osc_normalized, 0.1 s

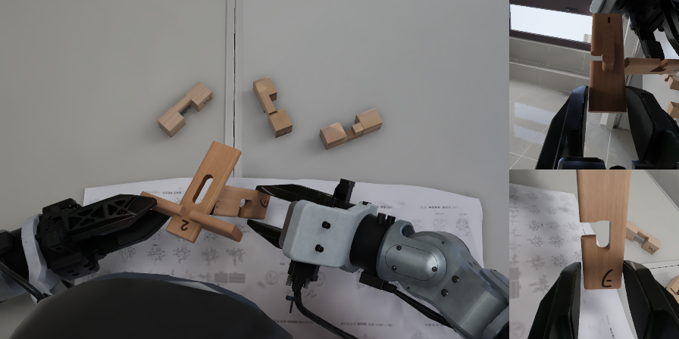R 278 1 71, 27 89 -37, 93 -13 36, 28. L 239 94 136, 42 -89 20, 0 -23 -97, 28. Camera 72 -23 737, 34 5 -94, 16 -99 0

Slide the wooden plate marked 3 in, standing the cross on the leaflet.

[-0.005, 0.015, 0.009, 0.000, 0.000, 0.000, 1.00, 0.000, 0.000, 0.000, 0.000, 0.000, 0.000, 1.00]
